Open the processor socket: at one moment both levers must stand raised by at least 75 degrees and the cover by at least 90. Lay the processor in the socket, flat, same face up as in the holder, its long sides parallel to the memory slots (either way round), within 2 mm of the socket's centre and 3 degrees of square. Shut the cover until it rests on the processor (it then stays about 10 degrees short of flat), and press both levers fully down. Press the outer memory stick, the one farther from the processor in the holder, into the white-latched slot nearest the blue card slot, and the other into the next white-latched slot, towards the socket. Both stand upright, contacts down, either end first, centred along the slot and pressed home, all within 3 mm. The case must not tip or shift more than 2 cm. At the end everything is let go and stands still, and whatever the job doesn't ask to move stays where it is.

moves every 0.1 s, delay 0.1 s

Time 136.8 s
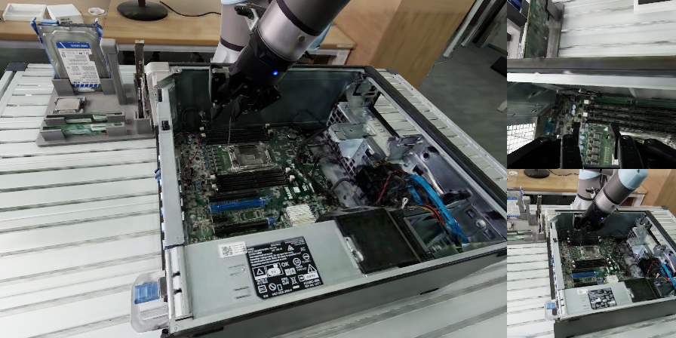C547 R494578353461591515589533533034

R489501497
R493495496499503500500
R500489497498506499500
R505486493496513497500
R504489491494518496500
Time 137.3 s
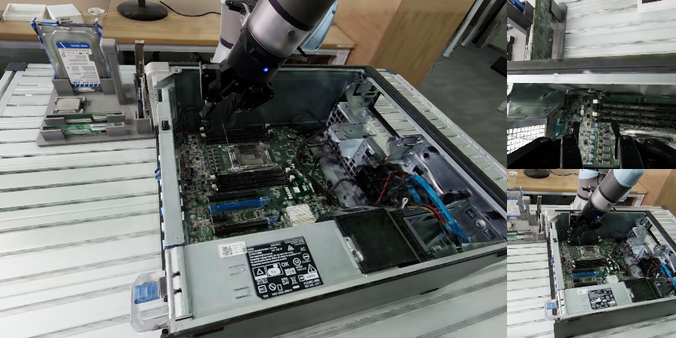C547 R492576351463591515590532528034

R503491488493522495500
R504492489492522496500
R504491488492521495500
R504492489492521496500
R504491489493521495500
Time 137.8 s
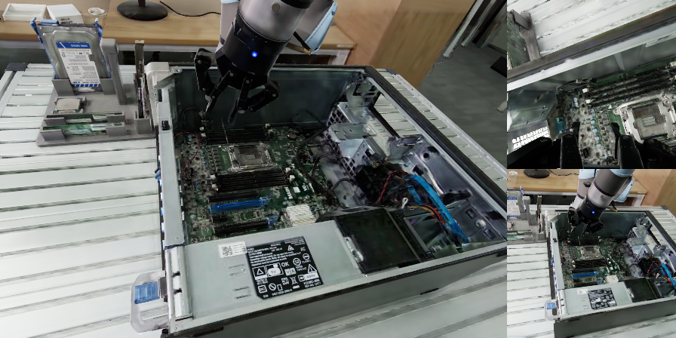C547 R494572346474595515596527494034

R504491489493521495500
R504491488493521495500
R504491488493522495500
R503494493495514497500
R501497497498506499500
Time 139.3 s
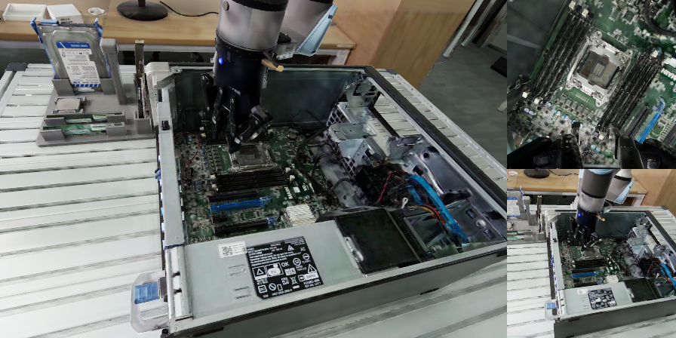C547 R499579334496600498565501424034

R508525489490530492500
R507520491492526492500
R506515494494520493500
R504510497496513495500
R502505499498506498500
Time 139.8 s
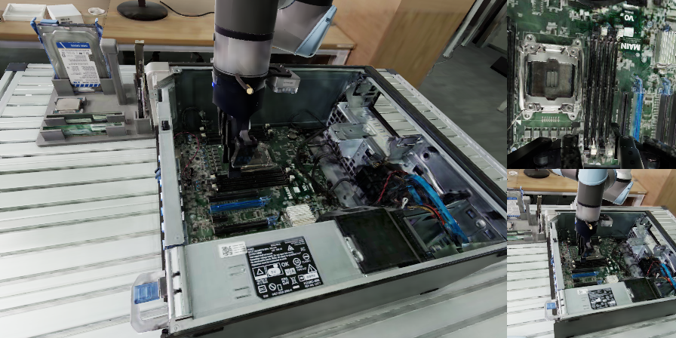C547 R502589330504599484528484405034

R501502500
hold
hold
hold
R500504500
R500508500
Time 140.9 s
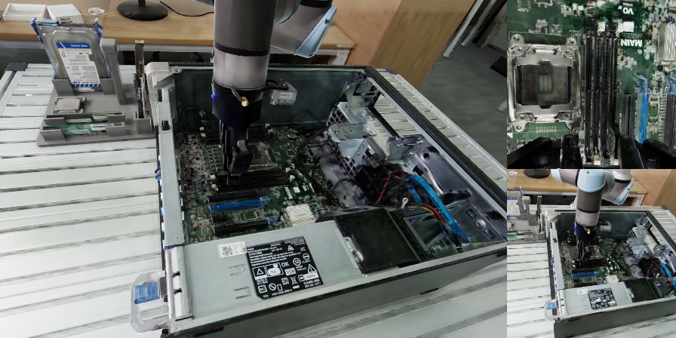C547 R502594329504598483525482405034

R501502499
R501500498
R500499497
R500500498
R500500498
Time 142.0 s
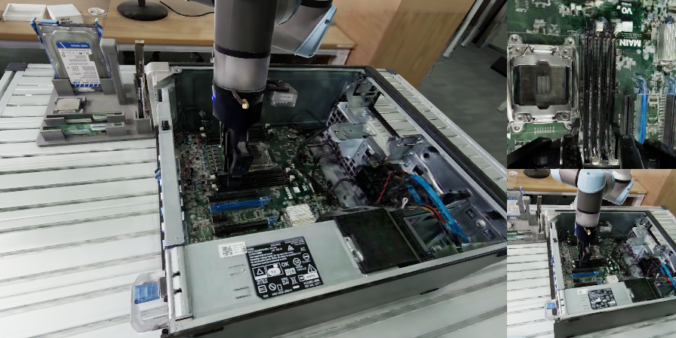C547 R502593329504599483525483405034

R504479498
R506477499
R510474500
R512474500
R516475501
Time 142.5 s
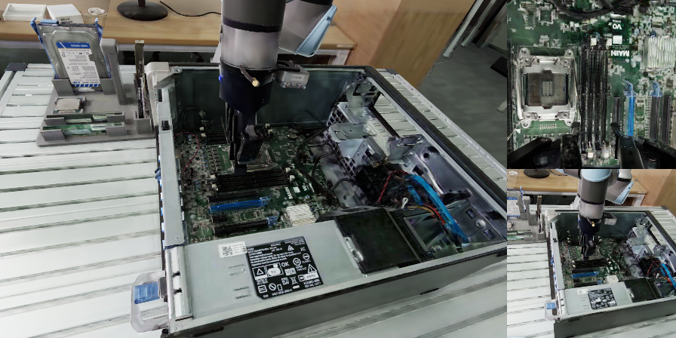C547 R505585330504599484525483405034

R518476502
R522478503
R523481503
R521486502
R518490501
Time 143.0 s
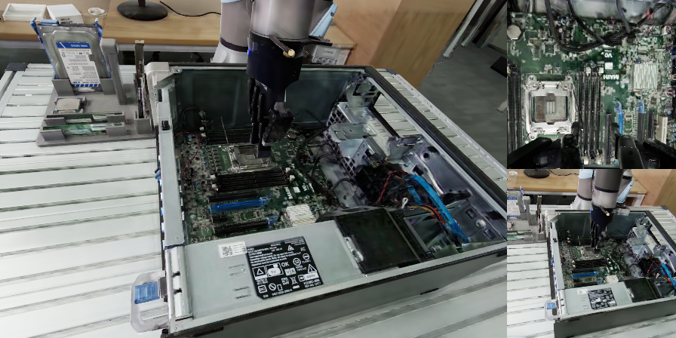C547 R514576332504599484525483405034

R515492501
R511494500
R511495500
R511496500
R511496500
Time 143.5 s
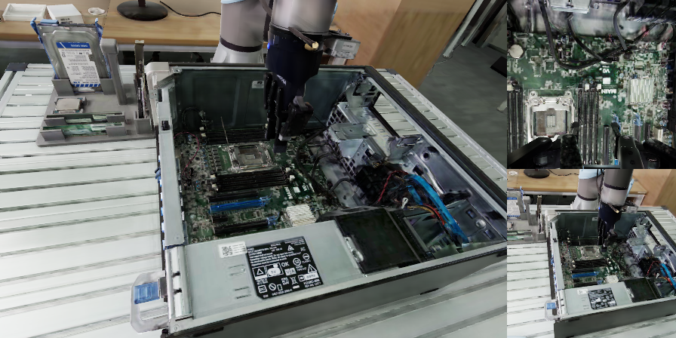C547 R520574334504599484525483405034

R510496500
R510497500
R511497500
R501495501500500499511
R492492501500500500511
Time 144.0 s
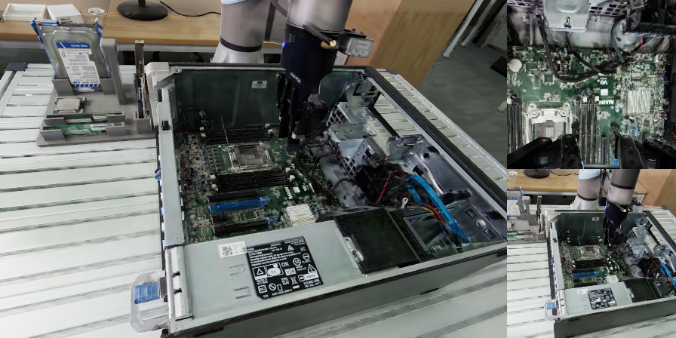C547 R524573334504598483525483405034

R482487500500500500533
R479485500500500500523
R485488500500500500521
R494494500500500500508
hold
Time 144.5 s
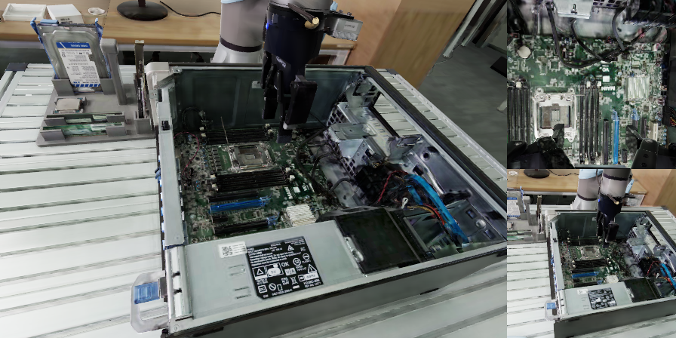C547 R518569335504599483525483405068

hold
R487524507505500502500
R465568527514500504500
R459585539518500504500
R474555529512500502500
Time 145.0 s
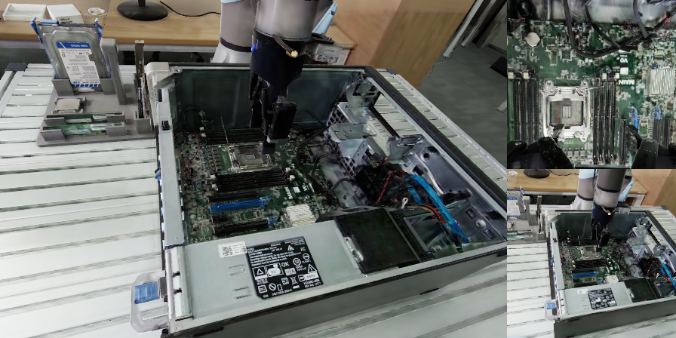C547 R511582340501600493525493403068

R493515510504500501500
hold
hold
hold
hold
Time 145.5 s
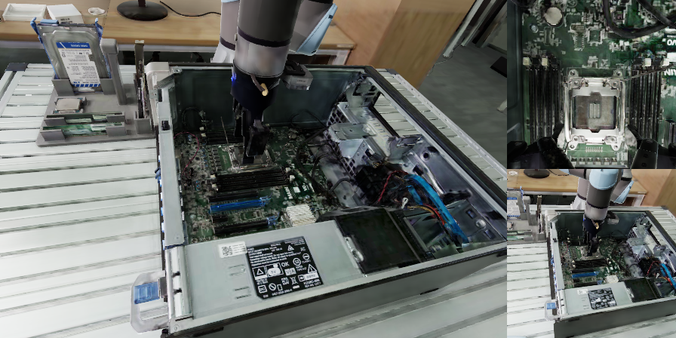C547 R507591345500600500525500403068

R500504500
R500507500
R500511500
R500511501
R501509501
R501507501
R500504501
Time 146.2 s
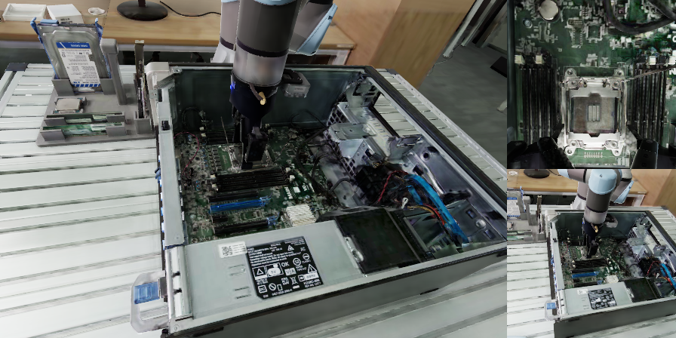C547 R507594344500600500525500403068

R500503501
R500501501500500500482
R500501501500500500482
R500501501500500500484
R500500500
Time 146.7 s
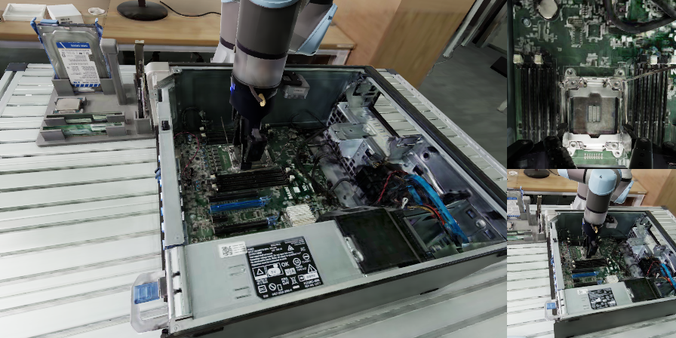C547 R507595345500600500525500403056

R500500500500500500508
R501493506501500500510
R502495508502500500509
R501494503
hold
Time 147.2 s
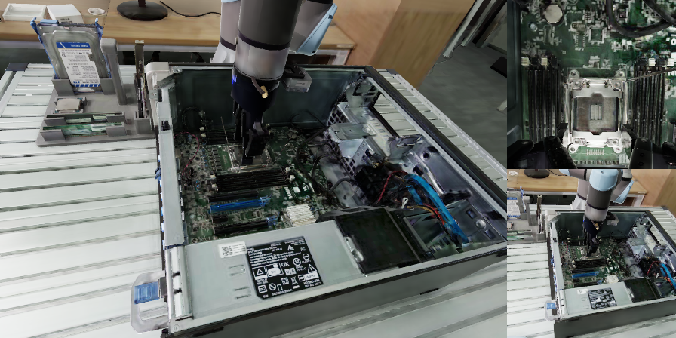C547 R507592345499600500525500403060

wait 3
R500502499
R499506498
R499508497
R500506499
R500503501
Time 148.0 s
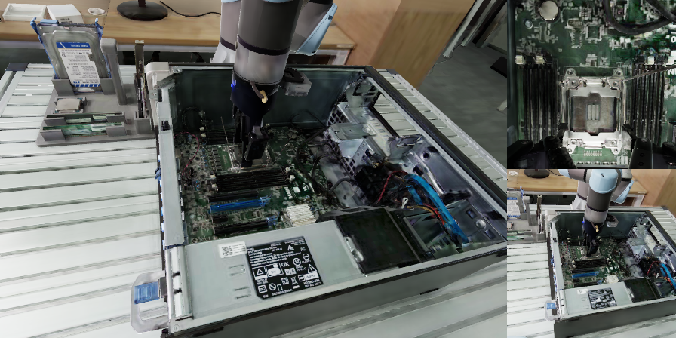C547 R507594344499600500525500403060

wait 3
R500501501
R500502501500500499500
R500502500
R501502500
R501502500
R500500500
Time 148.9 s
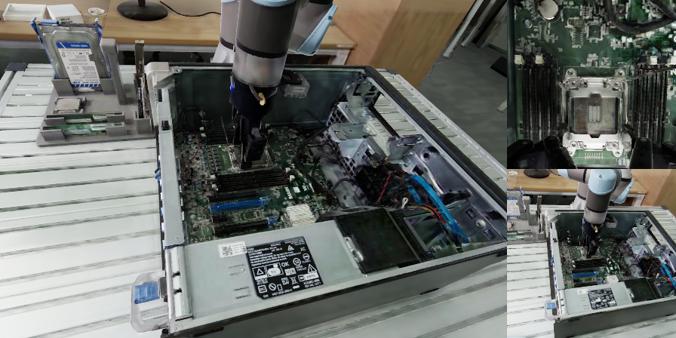C547 R507595345500600500525500403060

hold
hold
R500500499
hold
hold
R500500499
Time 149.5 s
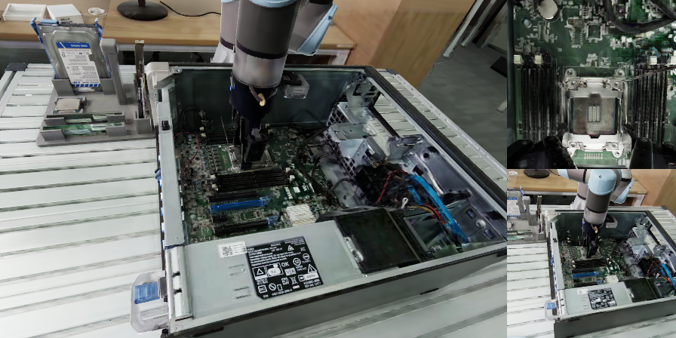C547 R507595345500600500525500403060

R500501499
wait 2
R500500500
hold
R500499500
hold
R500499501500500500490
R500500501500500500490
R500498501500500500491
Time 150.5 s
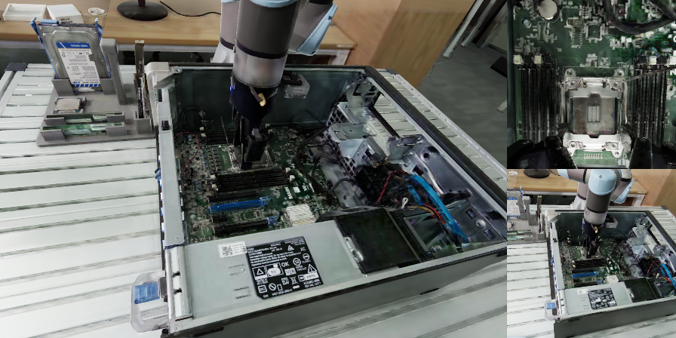C547 R507594344500600499525499403055

R500499504
R501495503
R501492501
R502489500
R503489501
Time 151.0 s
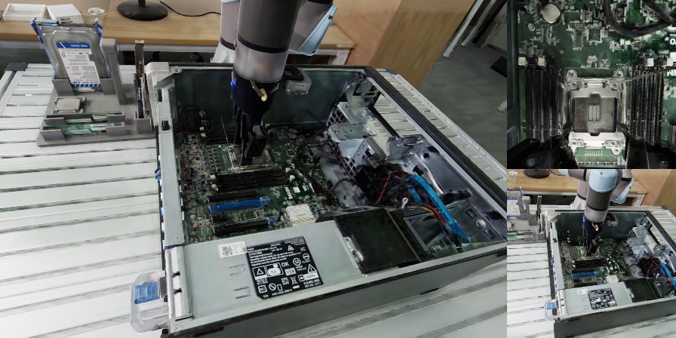C547 R507592345500600500525500403051

R504489501
R504489501
R505489501
R506488501
R508489502
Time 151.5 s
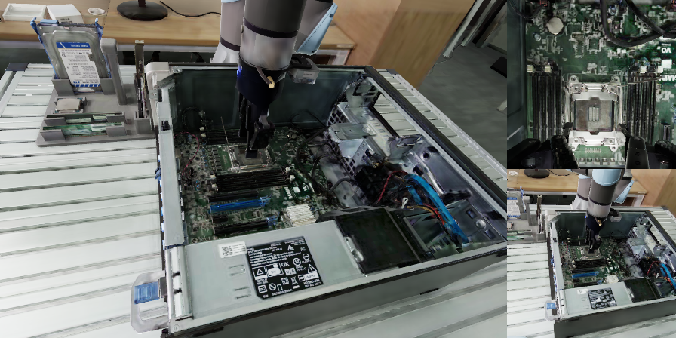C547 R509588345500600500525500403051

R508490502
R508491502
R508492502
R507495501
R504497501
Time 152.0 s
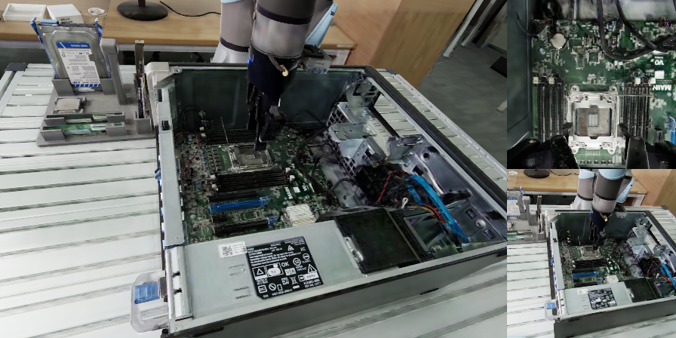C547 R513584346500600500525500403051

R502498500
R502498501
R502499500
hold
hold
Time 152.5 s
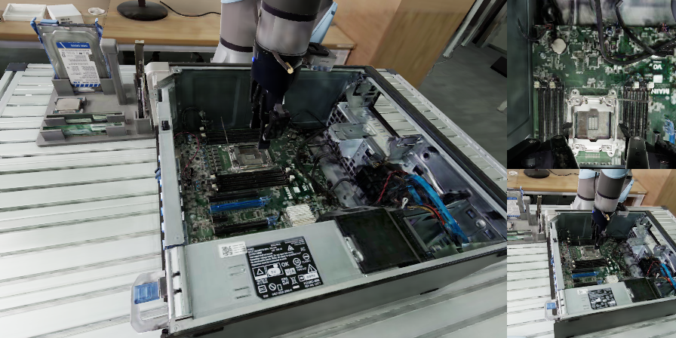C547 R514583347500600500525500403051

hold
hold
R500500500500500500514
R500500500500500500514
R500500500500500500513
hold
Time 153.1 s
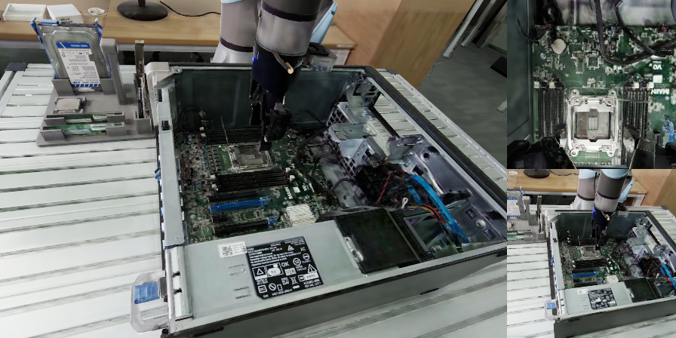C547 R514583346500600500525500403064

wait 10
R496507498
R486523495
R477538494
R479537497
R489520500
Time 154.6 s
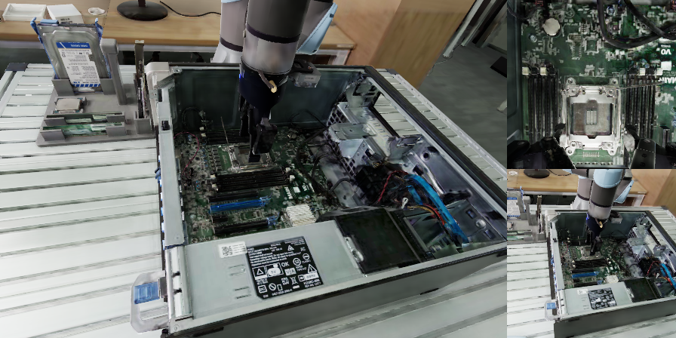C547 R509591345500600500525500403065

R497506501
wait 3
R500501501
R500502501
R501502501
R500502501
R500502500
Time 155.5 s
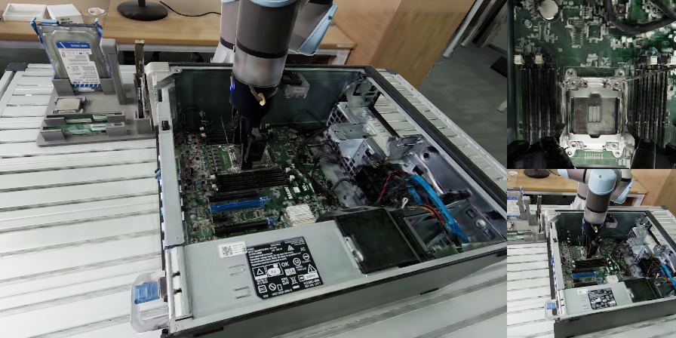C547 R507595345500600500525500403065

hold
hold
R500501500
hold
hold
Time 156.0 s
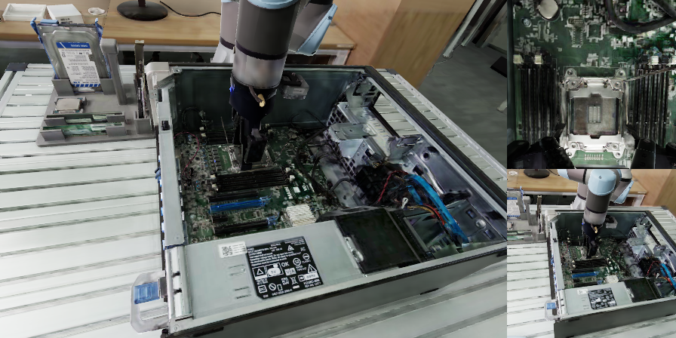C547 R507595345500600500525500403065

hold
hold
R500501500
hold
hold
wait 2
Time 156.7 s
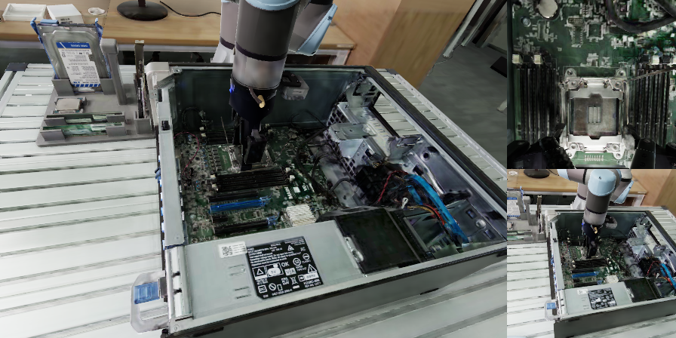C547 R507596345500600500525500403065

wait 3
R500499500
R500499500500500500495
R500499500500500500495
R500499500500500500493
hold
R500499500501500500490
R500499500501500500490
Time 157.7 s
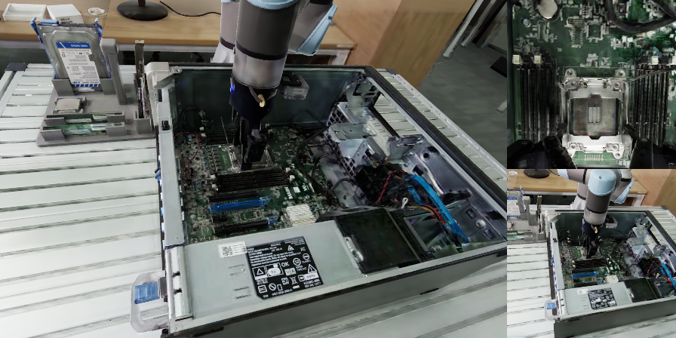C547 R507595345500600500525500403061

R500499500501500500490
hold
R500498500
R500496500
R500497500
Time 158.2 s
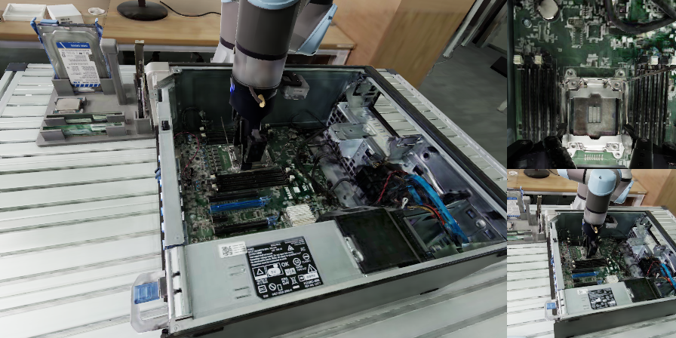C547 R507595345500600500525500403061

hold
hold
hold
R500496500
R501493500
R502490501
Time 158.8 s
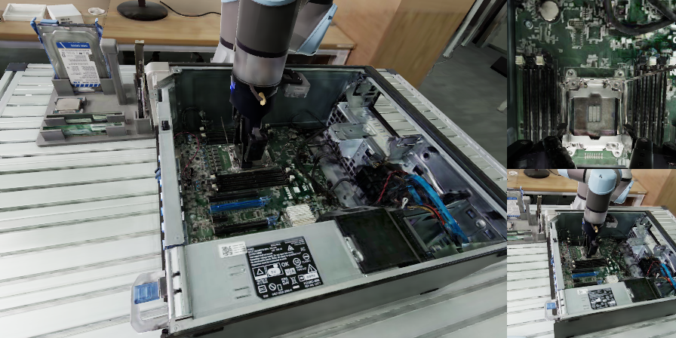C547 R507594345500600501525500403061

R502489501
R503488501
R504488501
R505488501
R506488501
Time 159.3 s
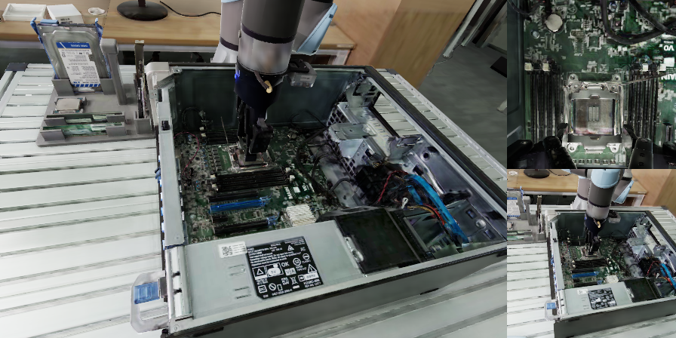C547 R509589345500600501525500403061

R506489502
R507489502
R508491502
R500500500
R500500500
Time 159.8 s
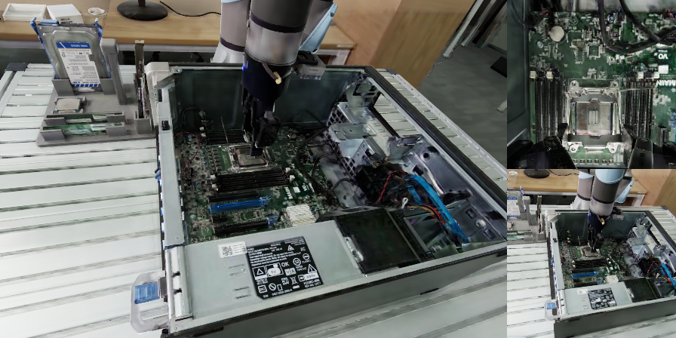C547 R511585346500600501525501403060

R495505498
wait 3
R501499500
R502498500
R504496501
R505495501
